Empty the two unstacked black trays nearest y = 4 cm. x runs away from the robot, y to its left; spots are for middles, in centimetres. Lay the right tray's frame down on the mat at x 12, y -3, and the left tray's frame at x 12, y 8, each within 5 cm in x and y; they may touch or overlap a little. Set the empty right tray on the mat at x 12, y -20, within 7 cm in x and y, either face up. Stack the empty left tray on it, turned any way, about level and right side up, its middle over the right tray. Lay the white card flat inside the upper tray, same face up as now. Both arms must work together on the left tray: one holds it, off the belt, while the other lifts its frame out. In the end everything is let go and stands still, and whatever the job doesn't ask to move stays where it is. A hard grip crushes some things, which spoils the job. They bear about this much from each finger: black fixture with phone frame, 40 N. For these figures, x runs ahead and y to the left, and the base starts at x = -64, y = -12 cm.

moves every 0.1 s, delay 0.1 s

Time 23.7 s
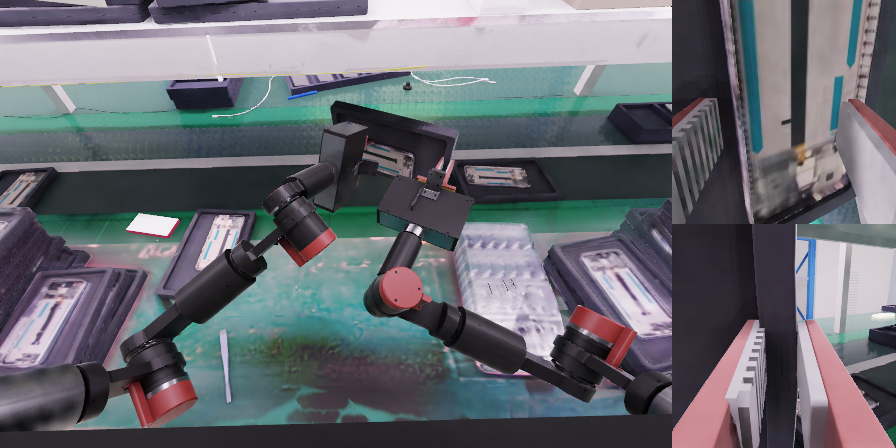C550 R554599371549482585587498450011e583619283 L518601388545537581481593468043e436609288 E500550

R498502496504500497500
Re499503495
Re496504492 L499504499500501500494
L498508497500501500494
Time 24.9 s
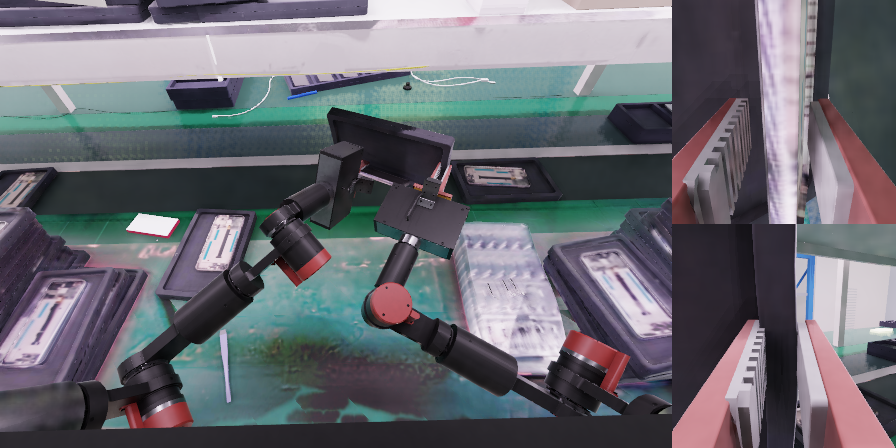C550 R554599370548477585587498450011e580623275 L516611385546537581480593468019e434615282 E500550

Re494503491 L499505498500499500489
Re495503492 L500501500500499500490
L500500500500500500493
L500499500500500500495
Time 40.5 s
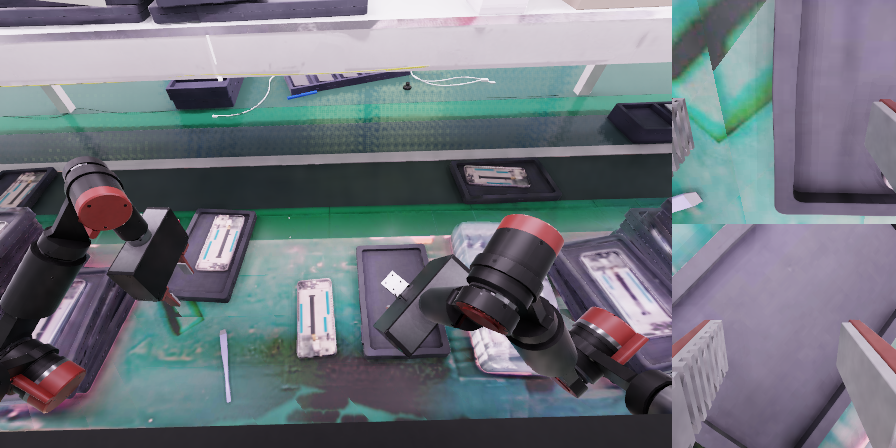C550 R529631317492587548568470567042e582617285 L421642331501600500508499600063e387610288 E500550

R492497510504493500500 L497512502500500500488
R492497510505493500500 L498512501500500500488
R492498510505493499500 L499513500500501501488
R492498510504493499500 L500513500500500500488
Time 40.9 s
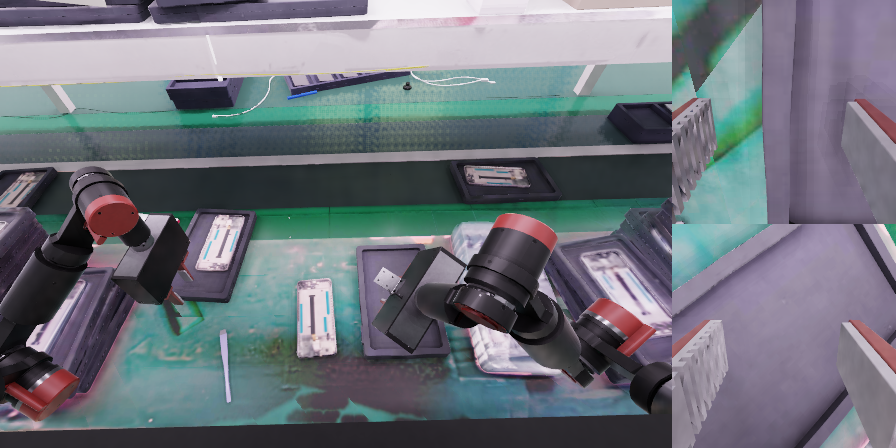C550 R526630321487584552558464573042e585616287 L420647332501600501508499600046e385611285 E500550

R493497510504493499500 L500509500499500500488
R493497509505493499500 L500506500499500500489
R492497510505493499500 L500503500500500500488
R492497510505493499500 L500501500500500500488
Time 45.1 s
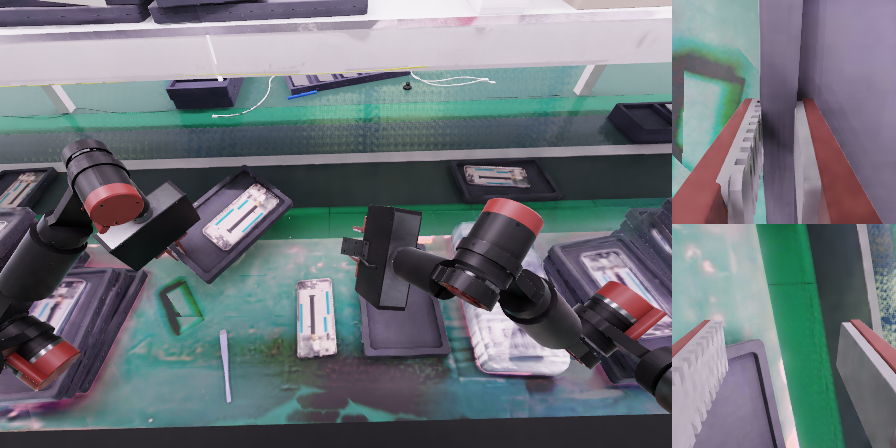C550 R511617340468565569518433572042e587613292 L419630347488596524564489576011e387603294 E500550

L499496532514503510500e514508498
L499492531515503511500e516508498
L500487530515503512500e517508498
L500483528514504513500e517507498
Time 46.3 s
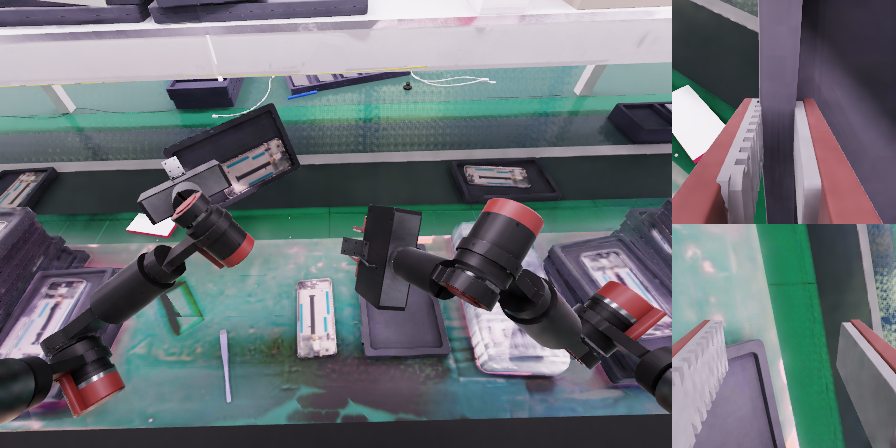C550 R511617340468565569518433572042e587613292 L421607376454547575583493555011e406612291 E500550

L508476503508502510500e509502498
L507481502506501508500e508501499
L506486501505501505500e506501499
L503492500503500503500e503501499
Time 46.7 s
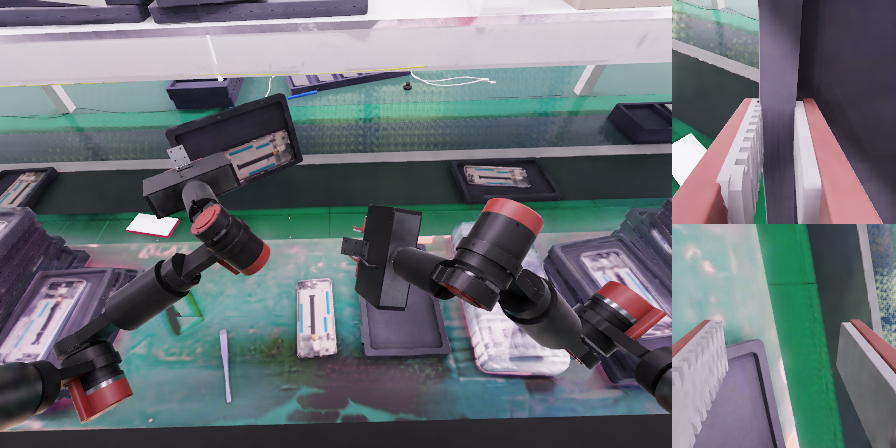C550 R511617340468565569518433572042e587613292 L425598378450532581585500552011e410613290 E500550

L501497500e501500500
hold
hold
hold
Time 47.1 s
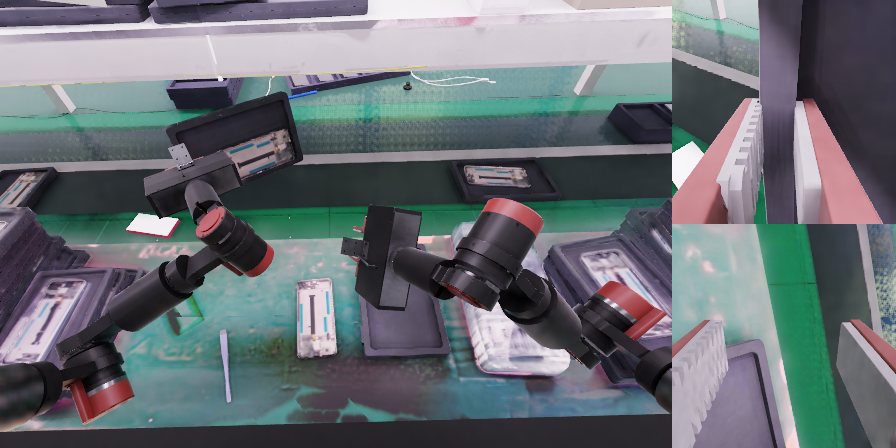C550 R511617340468565569518433572042e587612292 L425597377450531581585500553011e411613290 E500550

hold
R496499504501499500500e498499501
R487494514503497500500e493497501
R476487528505495499500e486495502
R466481540508493499500e480492503
R461479546511491498500e477491503
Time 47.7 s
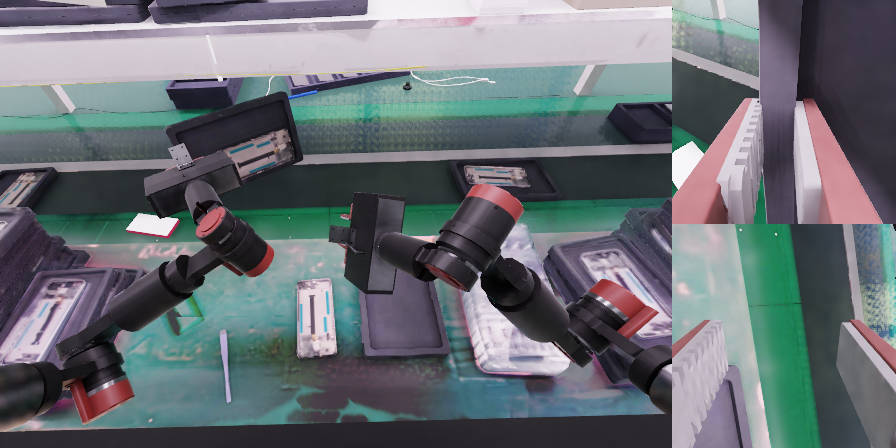C550 R501612351464560571512428568042e582611293 L425597377450531581585500553011e411613290 E500550

R460479549513490496500e475489502
R459480551514490495500e472487501
R461483547514491494500e472487500
R463488541515491492500e474487499
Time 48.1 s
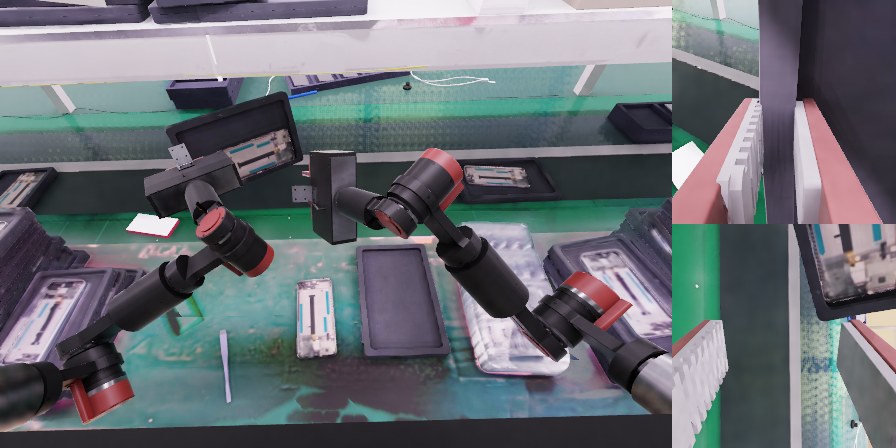C550 R486605370457550576498416554042e573607293 L425597377450531581585500553011e411613290 E500550

R468492532514491492500e477488498
R473496525511493492500e480489498
R479498517508495494500e485491498
R487499509505497497500e491495499
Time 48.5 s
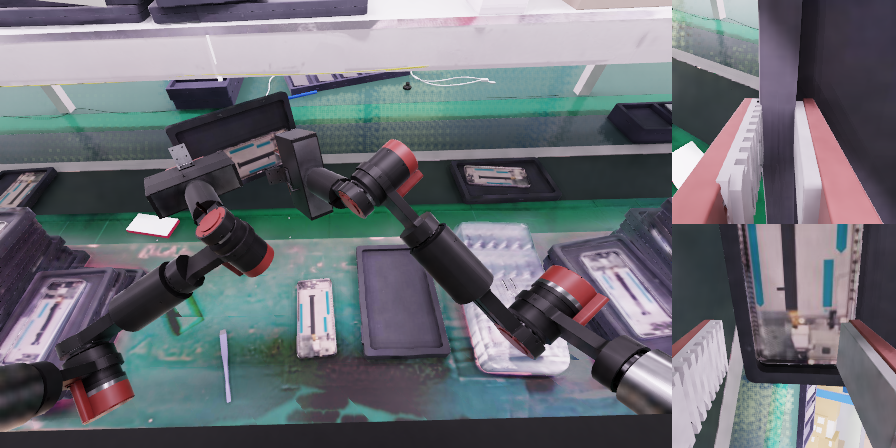C550 R473602383453540579483409537042e564602292 L425597377450531581585500553011e411613290 E500550

R495500503e497499499
hold
hold
hold
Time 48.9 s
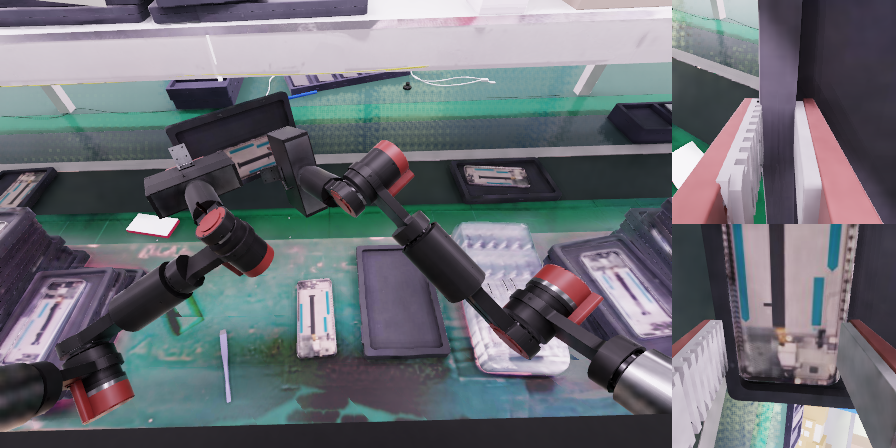C550 R471601385452539579481408534042e561601292 L425597377450531581585500553011e411613290 E500550

hold
R496499502 L502500497504501502500
R492498503 L504499494509501505500
R490496503500499500500 L504499492512500507500e500517480
R489496503e487495495 L505500490513500509500e502520475
R494498502e488500491 L506504489513500509500
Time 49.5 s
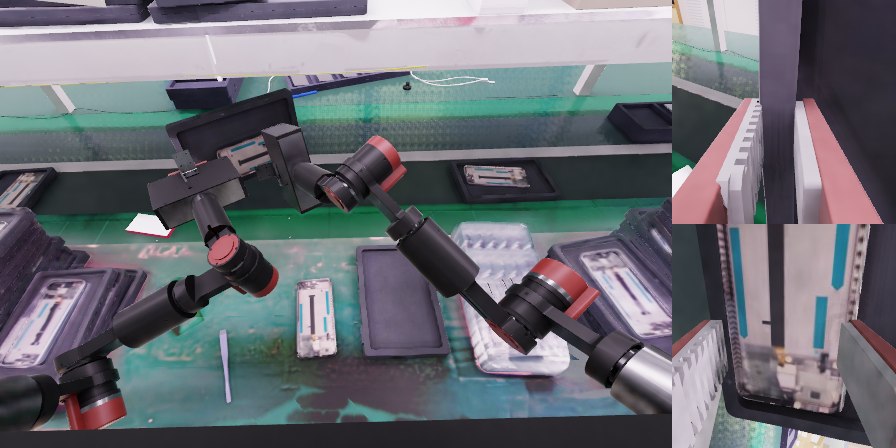C550 R467600387452538579480408533042e559598292 L427596374448512585585500552011e409618284 E500550

R497500499 L506502490514500509500
L505502491514500509500e499513480
L505502491514500508500e502515477
L504504492510500506500
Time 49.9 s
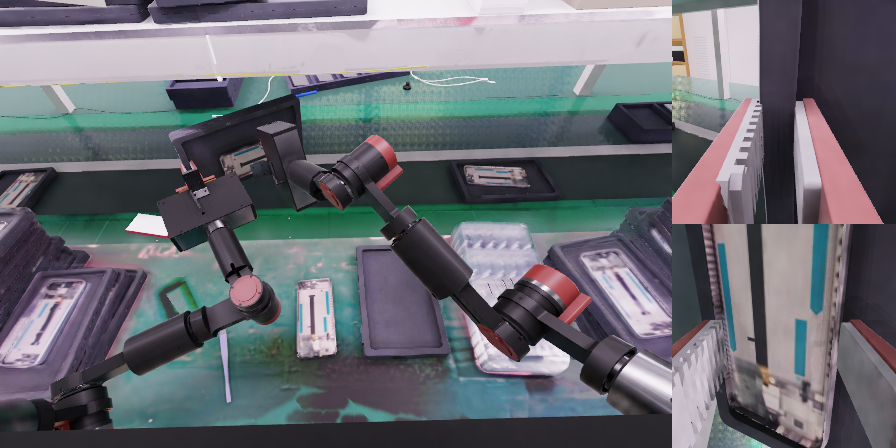C550 R466600386452538579480408533042e556598291 L429596371448489585585499552011e408622278 E500550

Re495503493 L504502494507500505500
Re495503493 L502500497504500503500e503505491
Le504505491
R501504499500500500494
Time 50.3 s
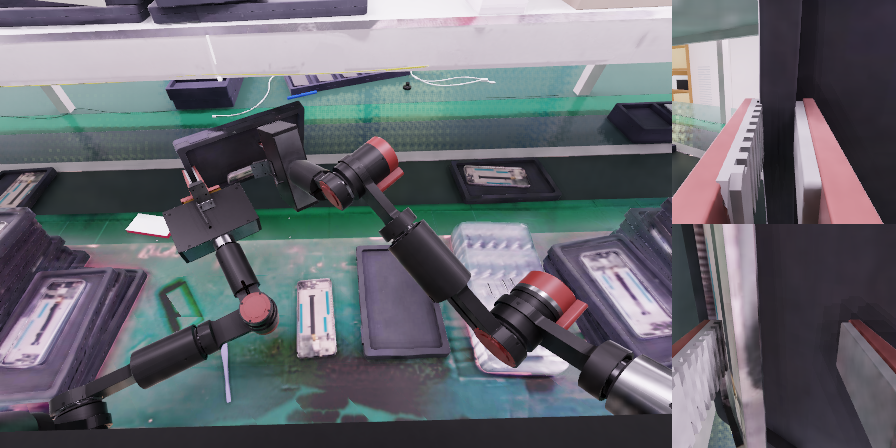C550 R466600387452539579480408533042e555599289 L430597370449478583585500552011e409625273 E500550

R502509498500500500494
R503511497500500500491 Le508506488
R503511496500500500493 Le510507485
R502511496500500500490
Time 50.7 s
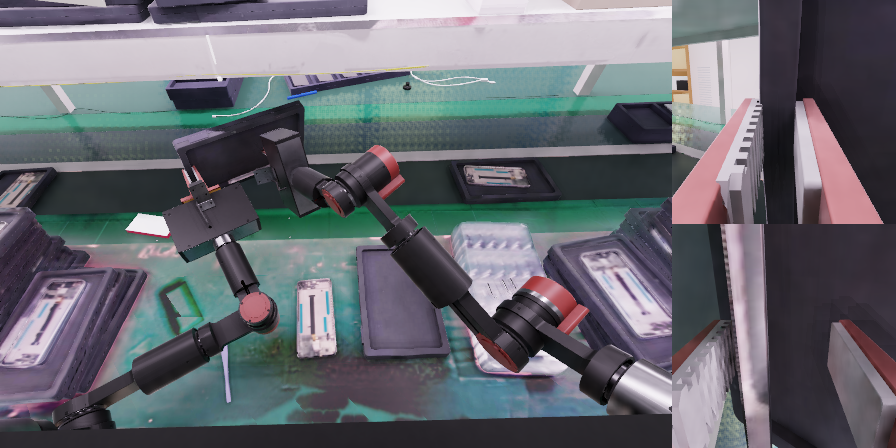C550 R467604385452539578480408534033e556601288 L430598369449479583585500552011e410626271 E500550

R503511497500500500491
R503510497500500500491e498509488
R503510497500500500494e497509488 Le510506486
R502510497500500500492 Le510506486
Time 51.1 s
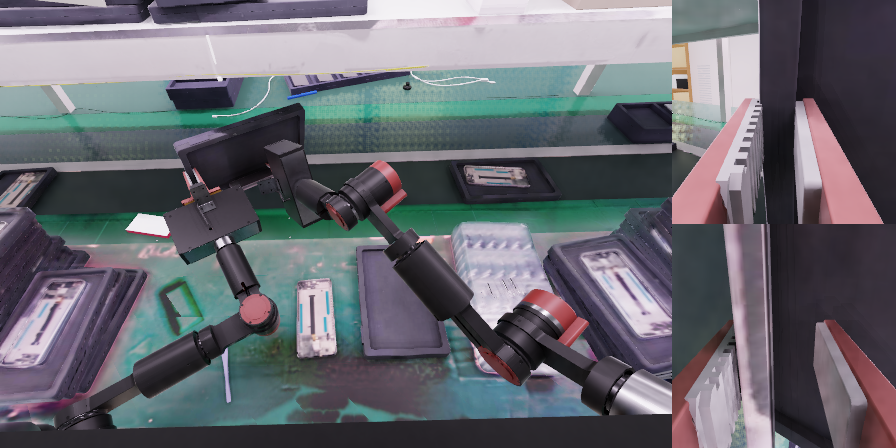C550 R468609384452539578480408533024e557604285 L430597369449478583585500552011e411627269 E500550

R502508498500500500494
R502505499500500500489
R501502500500500500490
R501500501500500500492
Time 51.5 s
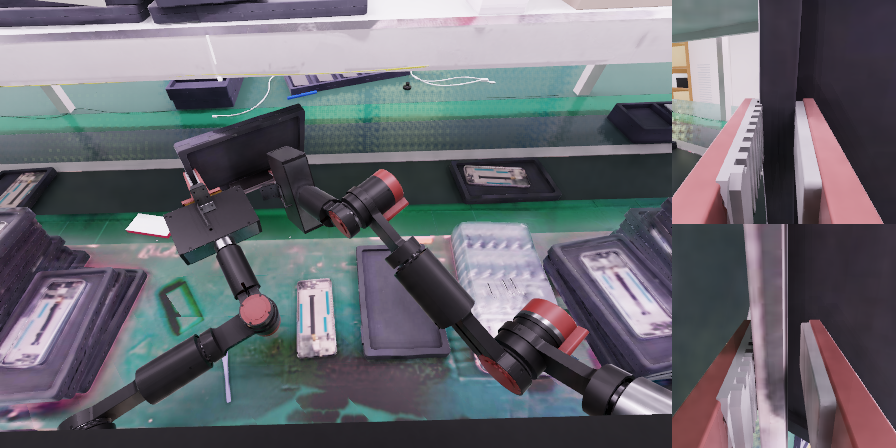C550 R468611383451539578481408534010e557606283 L430598369449478583585500552011e413628267 E500550

R501499501500500500494
R501500500500501500495
R501500500500501500495
R500500500500500500495
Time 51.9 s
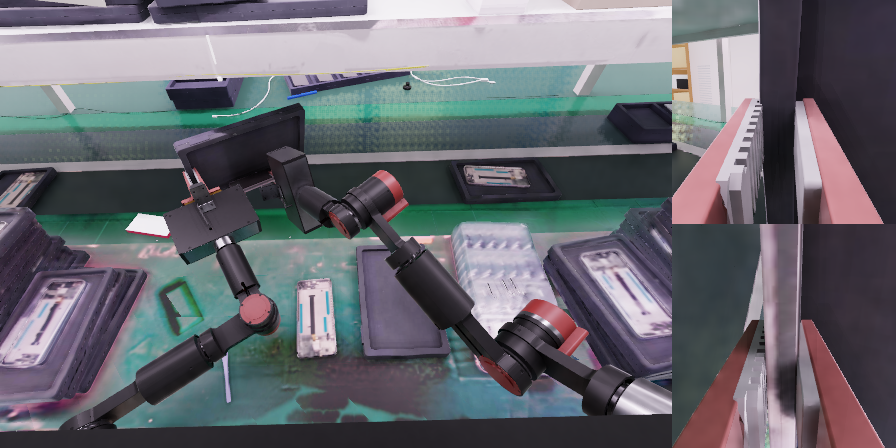C550 R468611383452539578481408533008e557607283 L430598369449478583585500552011e413628267 E500550

R503499496500500500504
R506498492
R508498493 L498500502499500500500
R510500497 L497501505498500499500e505501496
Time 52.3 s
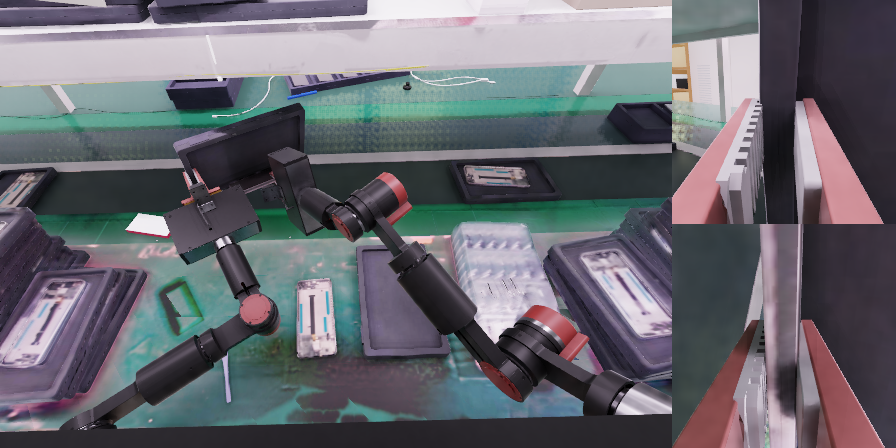C550 R470610381451538578481408533008e558608282 L430597369449479583585500552011e414628266 E500550

R512499499 L496501507496500498500e507501496
R512498500 L495500508494500497500
R510494500 L495500508494500496500
R509490500 L496499507493500495500
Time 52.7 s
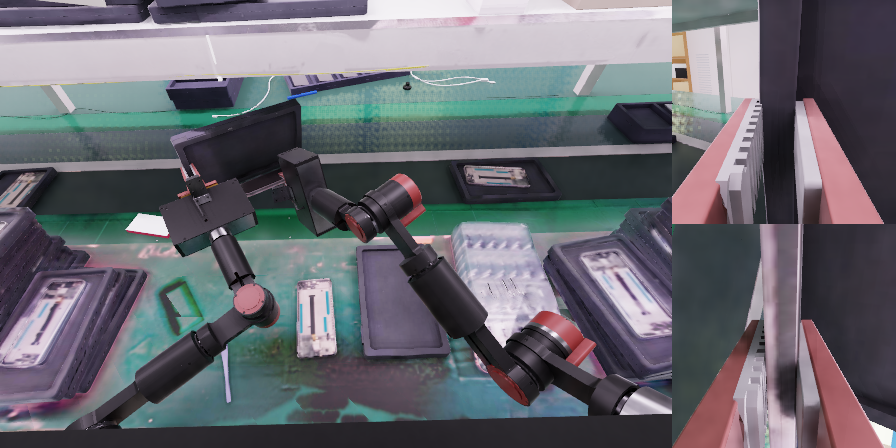C550 R475609380452539578480408533008e561610281 L428598372449487585585501552011e416628266 E500550

R509489500 L496499507492500495500
R506494500 L498500504495500497500
R504492499 L499499502497500498500
R504488499 L499498503496500498500
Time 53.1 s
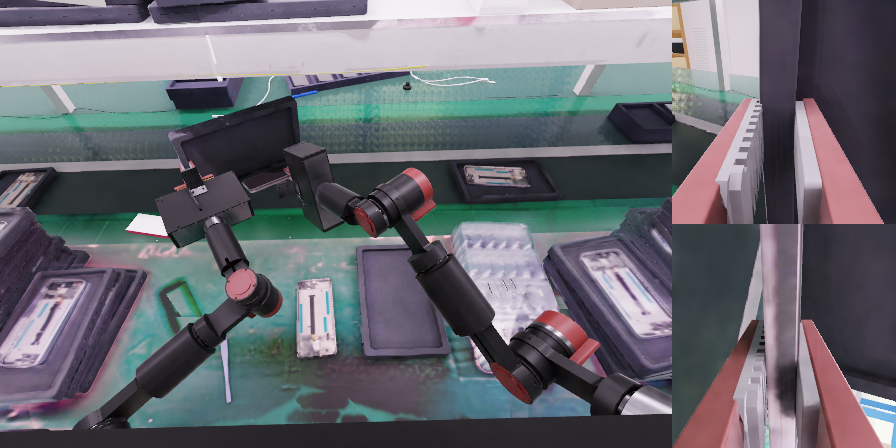C550 R478606380452539578480408534008e562610282 L427597374448497585585501552011e419628267 E500550

R505486499 L498497503496500497500
R505486498 L498498503496500497500
R505487499 L498498502496500497500
R504489499 L499498502496500497500
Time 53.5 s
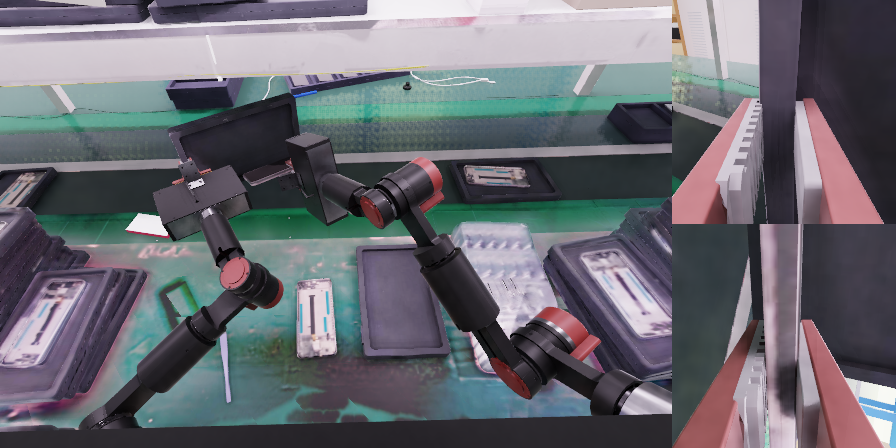C550 R479601379452539578480408534008e562610283 L427596376449503586586500551011e421627268 E500550

R503491499 L499498502497500498500
R503489499 L500495501497500498500
R504487499 L500492501497500498500
R504485499 L500491501497500498500
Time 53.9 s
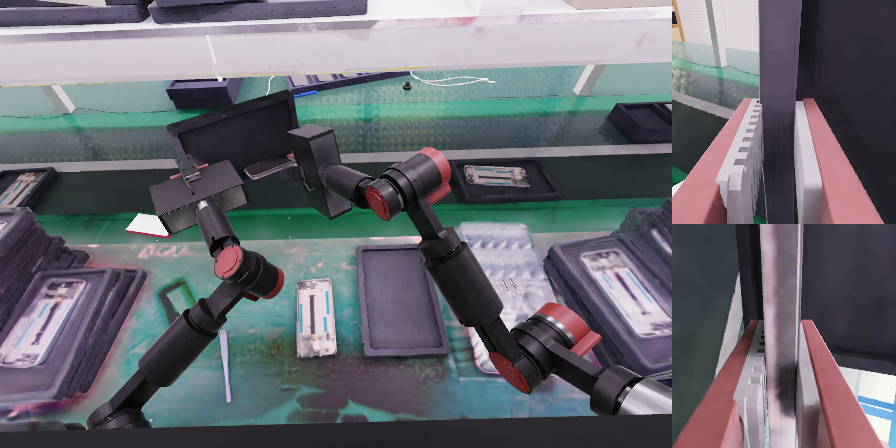C550 R481596379452539578480408534008e562608285 L427595376449510585586500551011e425625270 E500550

R504486498 L500492500497500498500
R503486498 L500491500497500498500
R503487498 L500491501497500498500
R503489499 L500493501
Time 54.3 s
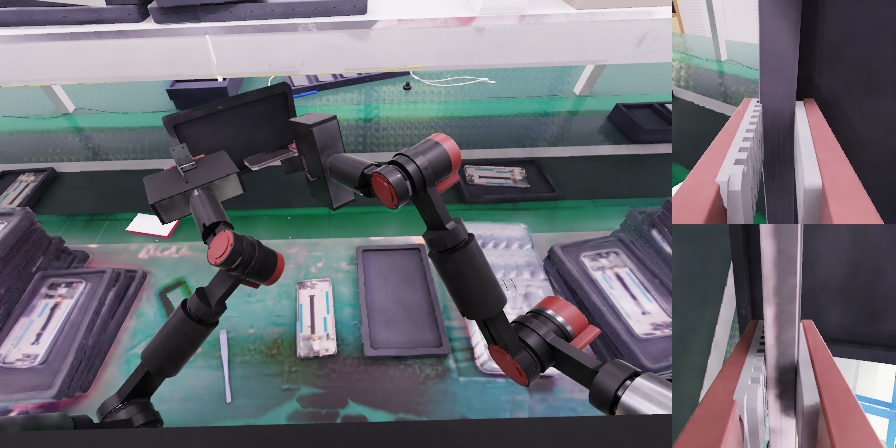C550 R482591378452539578480408534008e561607286 L426591376449514585586500551011e427624272 E500550

R501495500 L500497500
Re495501495
Re495501495
hold
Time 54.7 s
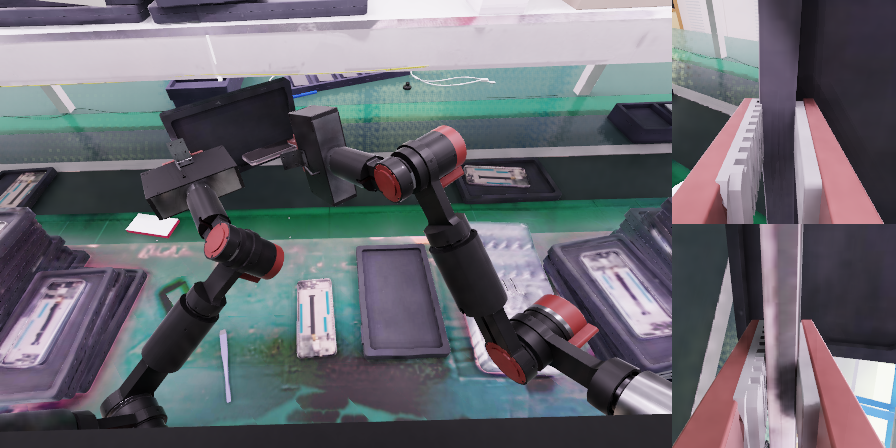C550 R482588378451539578480408534008e560606286 L426590376449516585586500552011e428623273 E500550

hold
hold
L496502502e496500503
L485505507499501500500e481500507
L471508513498501499500e463499512
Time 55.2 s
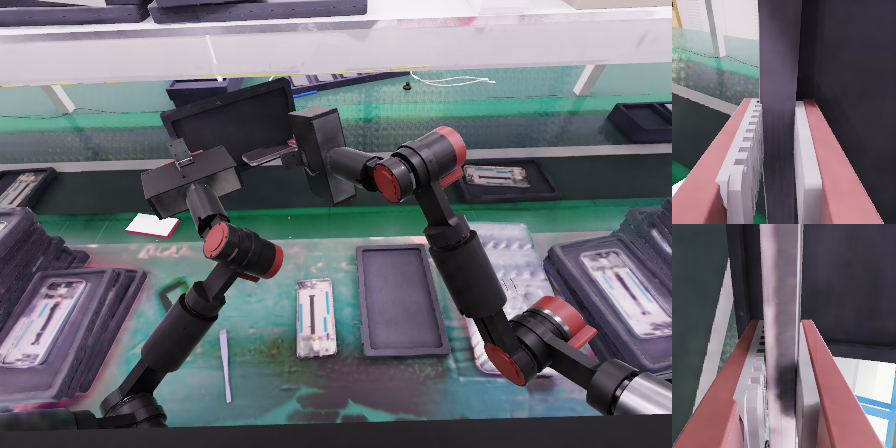C550 R482588378452539578480408534008e560606286 L424591378450517585586500551011e423623275 E500550

L458507517498501499500e447496516
L449503518499502500500e436491516
L444497516499501500500e431485515
L444492513498500500500e434479513
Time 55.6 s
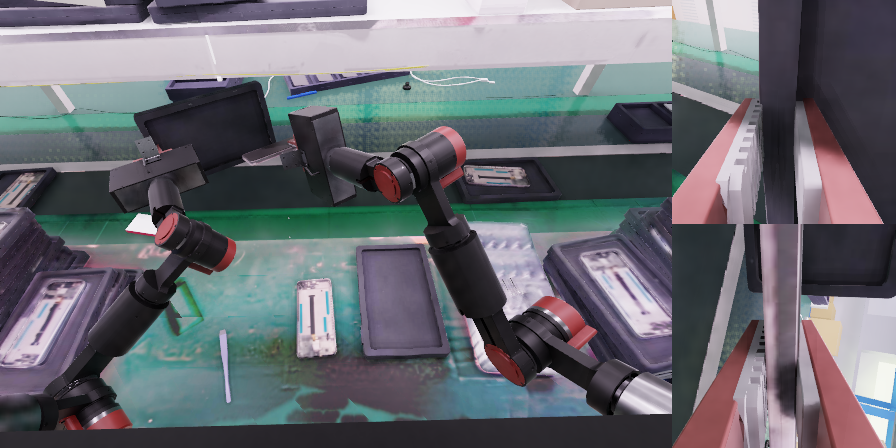C550 R482588378452539578480408534008e560606286 L404593384452520585587500549011e401619280 E500550

L450487509e442477509
L460488505499500499500e455479504
L476492502e472486502
L491496501e489494500
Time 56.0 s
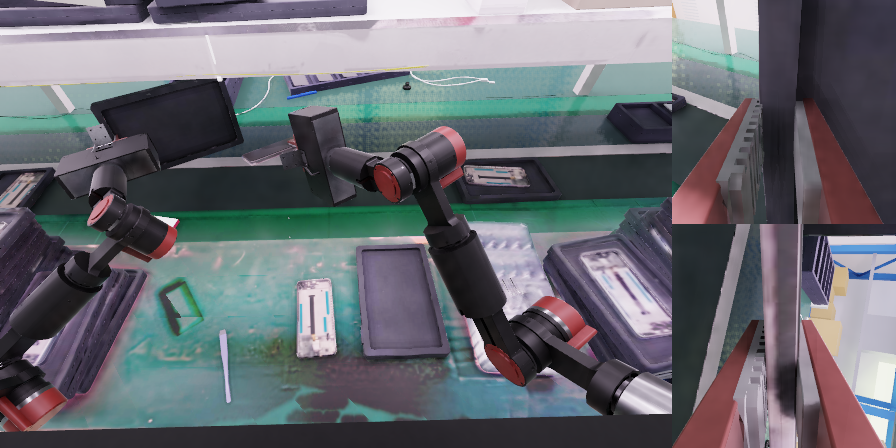C550 R482588378452539578480408534008e560606286 L388589387452522585587500549011e383613283 E500550

L498499500
hold
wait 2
R497504497498499501500e501500500
R486515487491498504500e500500501
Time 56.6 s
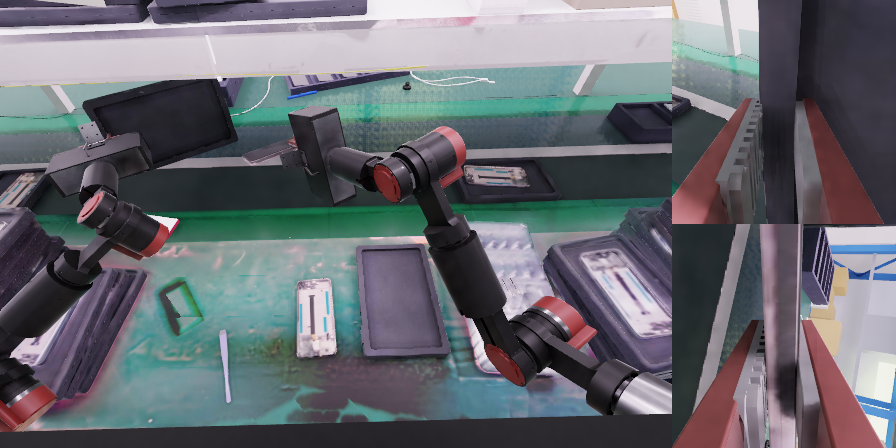C550 R482588378451539578480408534008e560606286 L386588387452522585587500549011e380611283 E500550

R474530472481496509500e499499501
R466541458473495511500e500499501
R463545445467495511500e499497502
R466546435463495509500e499497503
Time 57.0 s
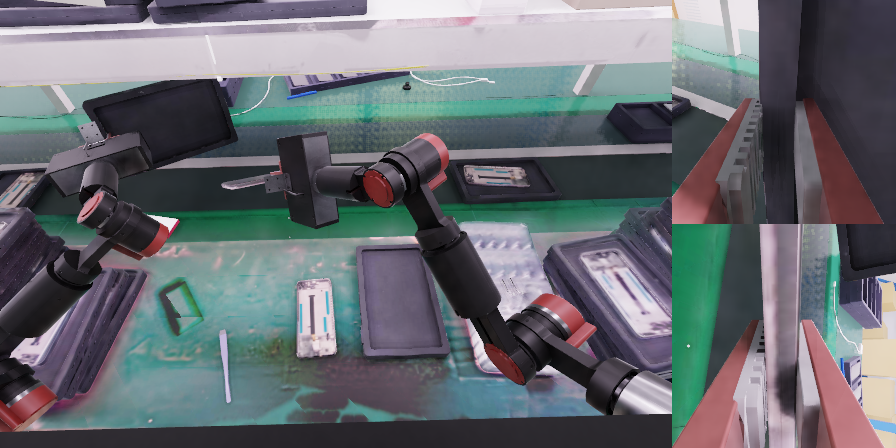C550 R469604361440557556492425566008e559605286 L386588387452522585587500549011e380611283 E500550

R472544429461496507500e499497503
R480537429462498504500e499497502
R486530431464499501500e498497503
R493522440469500499500e498497502
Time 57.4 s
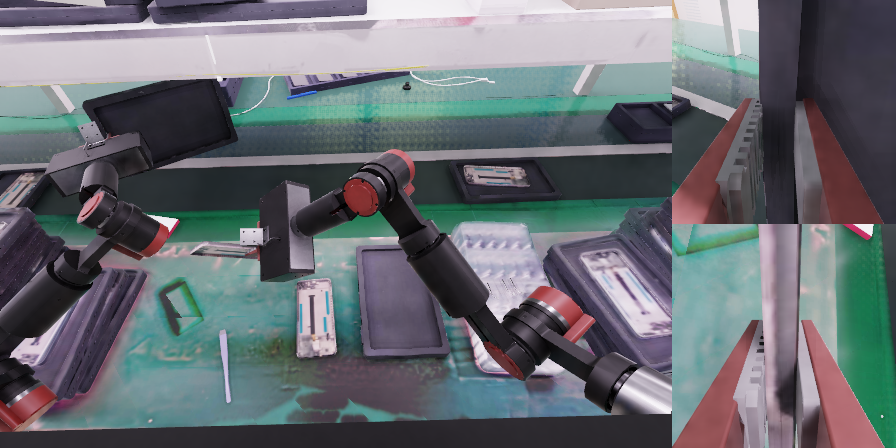C550 R460621330434574516493473596008e559604287 L386588387452522585587500549011e380611283 E500550

R498514456477500498500e499498502
R499507474486500498500e499498502
R500502490495500499500e500499501
R500500498
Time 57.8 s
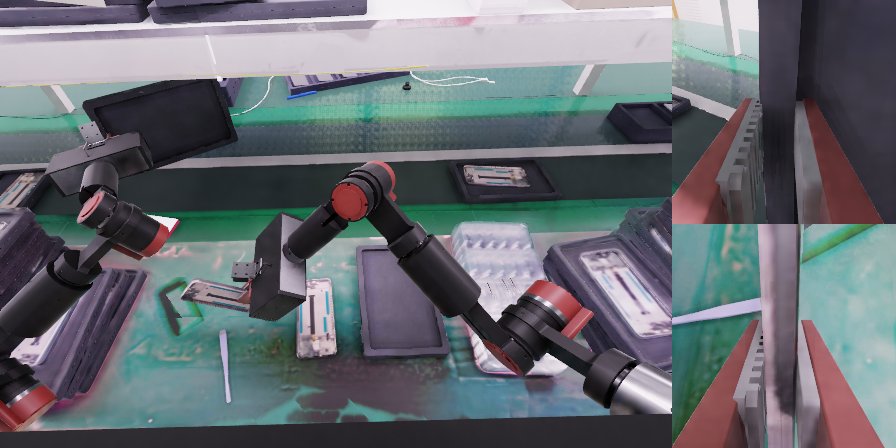C550 R460625317437578499493496600008e558603288 L386588387452522585587500549011e380611283 E500550

hold
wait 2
R500501499485518500500
R500500500470536500500
R500500499466540500500
